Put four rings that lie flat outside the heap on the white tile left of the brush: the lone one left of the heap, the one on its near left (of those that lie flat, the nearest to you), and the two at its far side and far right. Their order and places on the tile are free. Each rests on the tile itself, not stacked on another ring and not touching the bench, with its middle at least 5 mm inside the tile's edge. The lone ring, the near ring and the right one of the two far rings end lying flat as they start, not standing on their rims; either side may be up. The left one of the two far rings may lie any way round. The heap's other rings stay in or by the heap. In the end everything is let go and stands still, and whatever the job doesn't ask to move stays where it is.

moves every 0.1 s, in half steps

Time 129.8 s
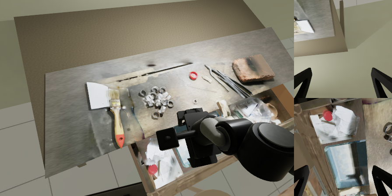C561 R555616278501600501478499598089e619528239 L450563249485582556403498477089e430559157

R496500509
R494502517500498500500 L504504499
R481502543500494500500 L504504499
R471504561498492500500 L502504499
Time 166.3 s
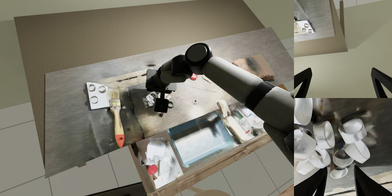C561 R540643332501599514400500501037e583551265 L450563249485582556403498477089e430559157

R498504500500500502478
R500502502500500500478
R502502500500500500488
R500502500498500500492
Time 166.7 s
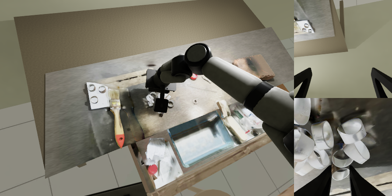C561 R540643332500599514400500501024e582551265 L450563249485582556403498477089e430559157

R500502500498500500492
R500502500500500500492
R500490498
R502480499
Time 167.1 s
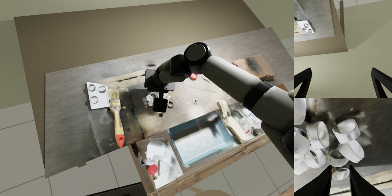C561 R537643331498599513400498500024e582550265 L450563249485582556403498477089e430559157

R495456497500510498490
R497436497501520496490
R454448487500538498490
R422472473501554496490
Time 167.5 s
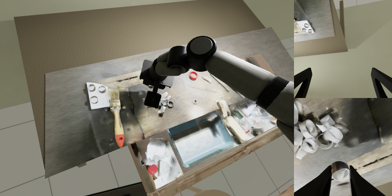C561 R532633330502599515402499522024e585546265 L450563249485582556403498477089e430559157

R404496454499564498490
R389502447496570499490
R394502452496574499490
R392502451496574499490
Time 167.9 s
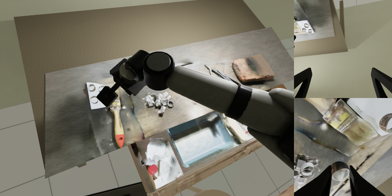C561 R512632323509599512427498569024e576551266 L450563249485582556403498477089e430559157

R403506452496568501490
R410506456496564501490
R436514466496550499490
R451518474496538499490
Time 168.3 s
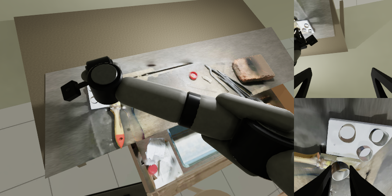C561 R496634316512599506461499592024e560557265 L450563249485582556403498477089e430559157

R471516483498520500490
R486514490498506501490
R497506497
Re494492501
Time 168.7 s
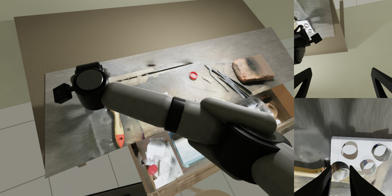C561 R492636313512599504466500594024e555559264 L450563249485582556403498477089e430559157

R501500504e494490501
R503498505
hold
R503498503
hold
